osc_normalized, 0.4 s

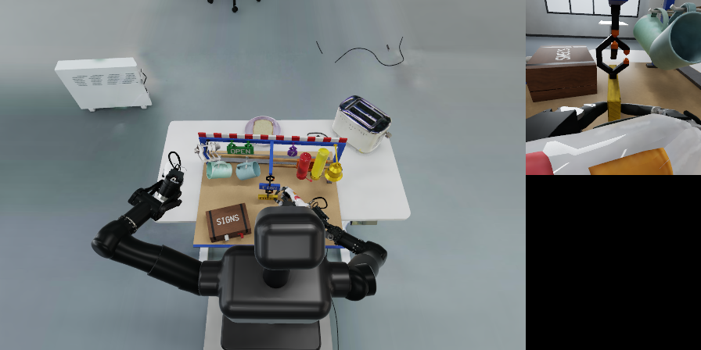R 424 -8 82, 5 99 -12, 100 -4 4, 11, tips -43 126 186, -51 167 198, -51 123 149, -71 125 142, -93 128 136. L 378 392 247, -20 4 -98, 96 20 -19, 60, tips -1 124 174, 2 205 183, 17 140 131, 32 150 122, 53 158 115. Camera -172 33 1299, 51 1 -86, 3 -100 0

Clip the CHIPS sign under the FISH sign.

[-0.004, 0.000, -0.001, -0.002, -0.004, -0.001, 0.22, -0.005, -0.035, 0.010, -0.001, 0.048, 0.006, 0.000, 0.000, 0.000, 0.000, 0.000, 0.000, 0.000, 0.000, 0.000, 0.000, 0.000, 0.000, 0.000, 0.000, 0.000, -0.35, 0.000, 0.000, 0.000, 0.000, 0.000, 0.000, 0.000, 0.000, 0.000, 0.000, 0.000, 0.000, 0.000, 0.000, 0.000]
